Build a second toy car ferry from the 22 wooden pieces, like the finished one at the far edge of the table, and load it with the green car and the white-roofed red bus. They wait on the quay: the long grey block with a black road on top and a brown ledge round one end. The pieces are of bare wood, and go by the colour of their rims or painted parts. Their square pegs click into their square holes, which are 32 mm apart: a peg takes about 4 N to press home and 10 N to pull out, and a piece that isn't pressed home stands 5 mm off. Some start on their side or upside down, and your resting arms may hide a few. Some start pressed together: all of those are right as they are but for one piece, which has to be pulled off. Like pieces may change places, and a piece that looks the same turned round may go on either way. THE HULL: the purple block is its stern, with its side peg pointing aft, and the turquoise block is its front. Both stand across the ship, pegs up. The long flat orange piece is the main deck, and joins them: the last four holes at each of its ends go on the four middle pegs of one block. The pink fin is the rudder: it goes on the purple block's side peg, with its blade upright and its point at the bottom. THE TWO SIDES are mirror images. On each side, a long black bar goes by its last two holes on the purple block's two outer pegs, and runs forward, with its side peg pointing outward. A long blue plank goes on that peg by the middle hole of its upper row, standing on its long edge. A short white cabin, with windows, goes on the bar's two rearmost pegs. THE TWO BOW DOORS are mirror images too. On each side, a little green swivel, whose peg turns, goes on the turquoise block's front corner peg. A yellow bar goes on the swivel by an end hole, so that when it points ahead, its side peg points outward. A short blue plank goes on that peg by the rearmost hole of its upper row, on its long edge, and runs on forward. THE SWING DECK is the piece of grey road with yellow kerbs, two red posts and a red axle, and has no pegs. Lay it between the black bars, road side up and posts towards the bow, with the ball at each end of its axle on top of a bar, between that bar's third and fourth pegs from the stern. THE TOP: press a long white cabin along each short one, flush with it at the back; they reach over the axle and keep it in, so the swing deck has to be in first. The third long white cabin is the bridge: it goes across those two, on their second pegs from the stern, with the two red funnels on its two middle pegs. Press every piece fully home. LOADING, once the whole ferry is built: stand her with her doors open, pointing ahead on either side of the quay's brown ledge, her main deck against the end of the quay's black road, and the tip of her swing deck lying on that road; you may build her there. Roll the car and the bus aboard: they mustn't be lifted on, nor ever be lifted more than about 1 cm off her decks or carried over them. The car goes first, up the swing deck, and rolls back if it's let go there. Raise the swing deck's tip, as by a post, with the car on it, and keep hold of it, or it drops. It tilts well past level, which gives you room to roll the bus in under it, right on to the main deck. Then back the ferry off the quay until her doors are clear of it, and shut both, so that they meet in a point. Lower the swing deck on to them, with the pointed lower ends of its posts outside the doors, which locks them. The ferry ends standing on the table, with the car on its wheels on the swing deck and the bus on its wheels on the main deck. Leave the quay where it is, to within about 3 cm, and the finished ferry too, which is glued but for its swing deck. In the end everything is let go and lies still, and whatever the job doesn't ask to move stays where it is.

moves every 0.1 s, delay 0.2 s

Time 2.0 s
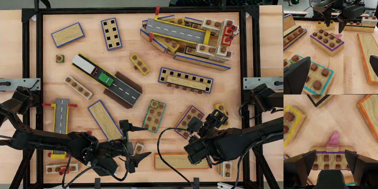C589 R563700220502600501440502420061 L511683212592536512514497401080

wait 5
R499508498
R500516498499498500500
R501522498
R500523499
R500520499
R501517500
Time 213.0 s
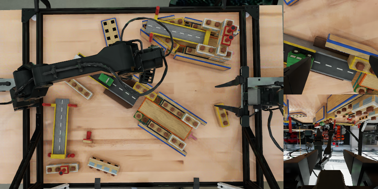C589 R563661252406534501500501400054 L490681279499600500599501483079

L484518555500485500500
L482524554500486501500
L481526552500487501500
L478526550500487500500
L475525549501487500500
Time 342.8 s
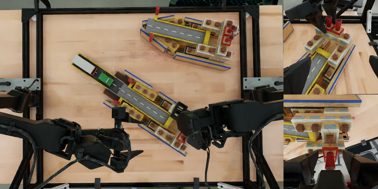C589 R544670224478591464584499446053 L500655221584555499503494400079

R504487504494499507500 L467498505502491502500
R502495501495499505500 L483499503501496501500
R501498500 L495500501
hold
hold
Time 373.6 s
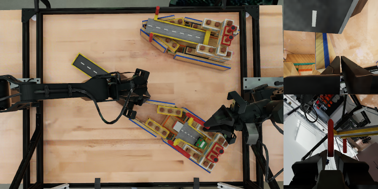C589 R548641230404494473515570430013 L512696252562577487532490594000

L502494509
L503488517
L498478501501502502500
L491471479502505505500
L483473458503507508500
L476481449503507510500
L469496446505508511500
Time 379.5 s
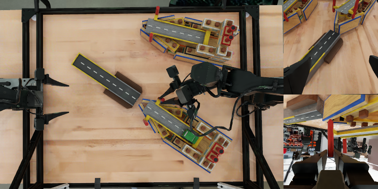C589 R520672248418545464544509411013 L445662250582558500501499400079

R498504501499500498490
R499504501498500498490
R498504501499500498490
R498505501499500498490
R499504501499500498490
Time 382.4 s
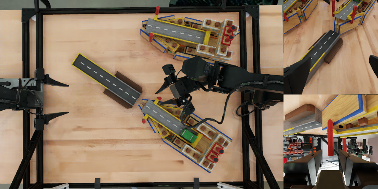C589 R521676251423550460544497410034 L445662250582558500501499400079

R540475492502511502534
R543476491502514503514
R546481493501515504505
R547485497500516505500
R548493502498516507500
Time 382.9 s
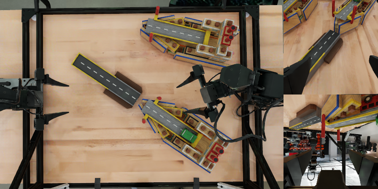C589 R541663249415548478527504404079 L445662250582558500501499400079

R549497506497517509500
R539501510496515509500
R529503508496511507500
R514503505498506504500
R504501501
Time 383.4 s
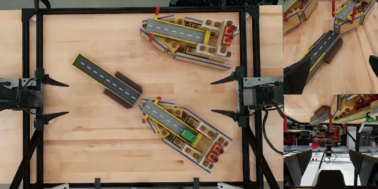C589 R562661252406534498502501400079 L445662250582558500501499400079

hold
hold
hold
hold
hold
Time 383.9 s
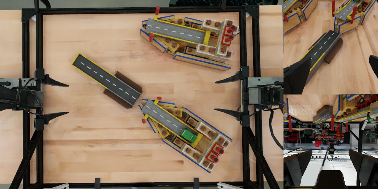C589 R563661253405533500500500400079 L445662250582558500501499400079

hold
hold
hold
hold
hold
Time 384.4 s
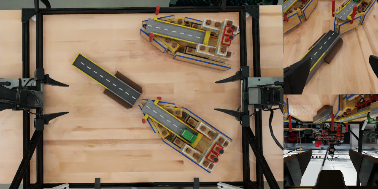C589 R563661253405533500500500400079 L445661250582558500501499400079

hold
hold
hold
hold
hold
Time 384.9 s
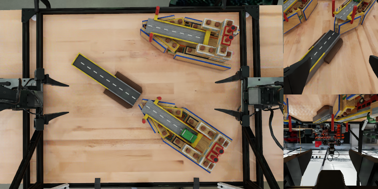C589 R563661253405533500500500400079 L445661250582558500501499400079

done
